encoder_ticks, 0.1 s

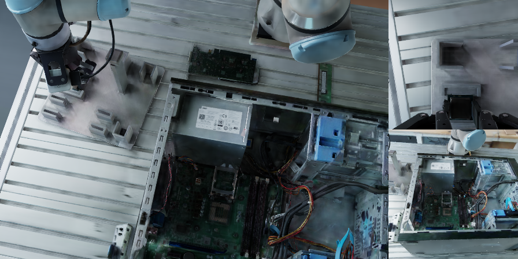R joints 15 -72 119 -138 -90 -66, 262 -444 31, 1 -1 -100, 15 99 -1, 34. Camera 667 -99 896, -37 -7 -93, -19 98 0
2222,1232,3405,483,1023,1301,34

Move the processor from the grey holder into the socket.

2220,1228,3404,494,1025,1298,30
